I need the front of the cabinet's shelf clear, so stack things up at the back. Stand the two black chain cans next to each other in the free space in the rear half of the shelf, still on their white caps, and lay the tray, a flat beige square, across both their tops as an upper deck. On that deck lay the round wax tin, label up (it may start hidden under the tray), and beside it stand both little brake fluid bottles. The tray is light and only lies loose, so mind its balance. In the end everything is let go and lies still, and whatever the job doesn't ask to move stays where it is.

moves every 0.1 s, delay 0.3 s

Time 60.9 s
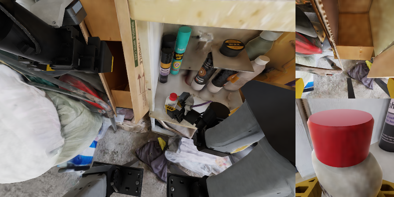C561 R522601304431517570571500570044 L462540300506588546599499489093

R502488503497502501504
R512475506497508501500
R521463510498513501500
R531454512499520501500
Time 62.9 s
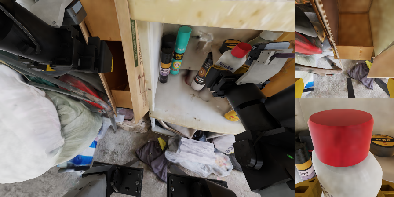C561 R557552308506511599600500494044 L462540300506588546599499489093

R506471497508504498500
R506470497509503498500
R505470497509503498500
R505470498509503498500
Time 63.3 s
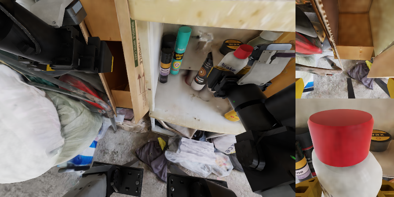C561 R558553307509514599600501491044 L462540300506588546599499489093

R505470498509503498500
R505470498509503498500
R505470498509503498500
R505470498509503498500
R504473498508502498500
R503481498506502498500
R503490499504501499500
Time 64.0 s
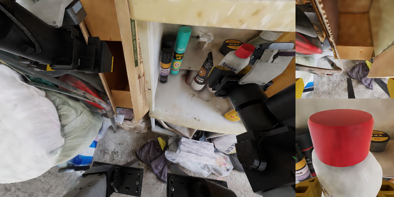C561 R558550307510512599599501490044 L462540300506588546599499489093

R503495500
R503495500
R502495500
R502495500
